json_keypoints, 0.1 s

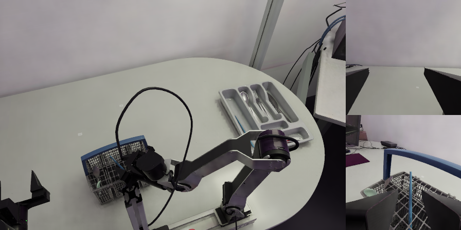R 230 14 170, 72 60 -34, 67 -73 13, 38. L 238 292 232, 100 0 1, 0 -100 3, 89. Camera -213 -5 867, 62 -23 -75, -34 -94 0
{"right": {"points": [143.2, -58.2, 211.1, 210.8, 34.9, 166.4, 249.4, -7.5, 173.7]}, "left": {"points": [117.5, 291.6, 231.5, 237.5, 237.0, 233.9, 237.5, 346.3, 231.0]}}

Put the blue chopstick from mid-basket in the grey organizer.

{"right": {"points": [157.8, -47.5, 204.3, 225.0, 45.7, 159.2, 263.7, 3.1, 166.3]}}
